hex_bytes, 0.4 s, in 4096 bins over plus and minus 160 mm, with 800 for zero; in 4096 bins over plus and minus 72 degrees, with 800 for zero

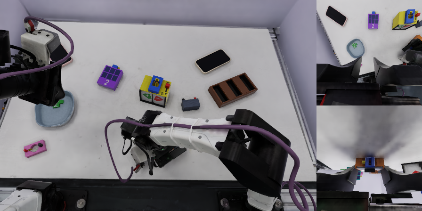R 83 682 207, 29 94 18, -53 0 85, 72. L -257 461 267, 18 77 62, 95 3 -32, 42. Camera 698, 3 90 44, 100 -3 0

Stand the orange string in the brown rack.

7697C172A81A7DC80BACC8008008008008008008E9
